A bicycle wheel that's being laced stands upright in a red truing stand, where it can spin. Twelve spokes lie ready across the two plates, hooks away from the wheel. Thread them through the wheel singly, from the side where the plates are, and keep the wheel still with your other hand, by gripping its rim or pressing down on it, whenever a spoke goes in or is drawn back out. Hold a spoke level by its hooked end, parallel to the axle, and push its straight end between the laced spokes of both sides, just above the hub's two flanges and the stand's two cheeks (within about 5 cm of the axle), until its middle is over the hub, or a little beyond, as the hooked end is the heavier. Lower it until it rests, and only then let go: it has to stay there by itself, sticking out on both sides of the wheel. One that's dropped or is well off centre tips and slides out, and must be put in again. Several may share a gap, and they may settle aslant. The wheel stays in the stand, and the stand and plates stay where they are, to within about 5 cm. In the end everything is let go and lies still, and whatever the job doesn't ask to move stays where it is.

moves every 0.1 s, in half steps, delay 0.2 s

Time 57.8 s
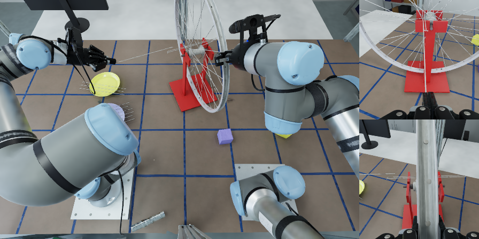C563 R534614370473565571594500535024 L433646393578554531537500407004

L546500517
L546500517
L548502517
L548502517
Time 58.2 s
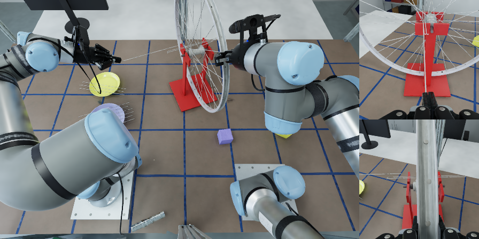C563 R534614370473565571594500535024 L439646395578554531537500407004

L544502517
L544502517
L544502517
L544500517
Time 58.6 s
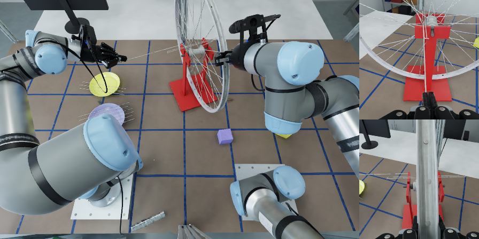C563 R534614370473565571594500535024 L443646397578554531537500407004

L546500517
L546500517
L548500517
L548502517
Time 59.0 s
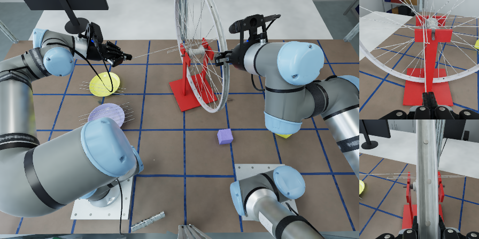C563 R534614370473565571594500535024 L448646399578554531537500407004

L544502515
L544502515
L544502515
L546500517
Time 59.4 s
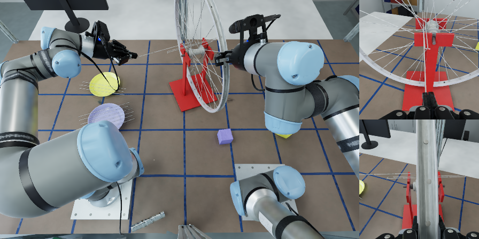C563 R534614370473565571594500535024 L454646401578554531537500407004

L546500517
L548500517
L548500517
L548502517
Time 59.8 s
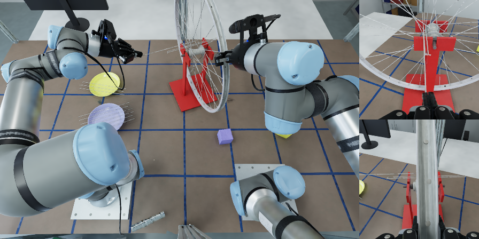C563 R534614370473565571594500535024 L459646403578554531537500407004

L542502515
L542502515
L542502515
L544502517
